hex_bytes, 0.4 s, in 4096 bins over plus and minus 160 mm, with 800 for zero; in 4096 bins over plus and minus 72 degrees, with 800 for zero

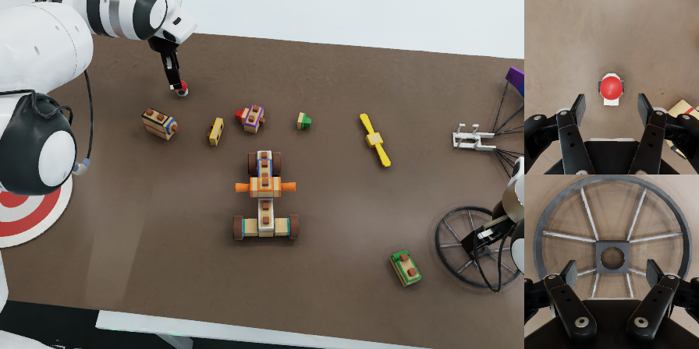R 450 815 300, 0 100 0, 92 0 39, 76. L -224 796 740, 3 100 0, 20 0 -98, 67. Camera 859, -1 87 49, 100 1 0

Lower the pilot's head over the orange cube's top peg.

8008008008008008001FB7FF8078008008008003DA
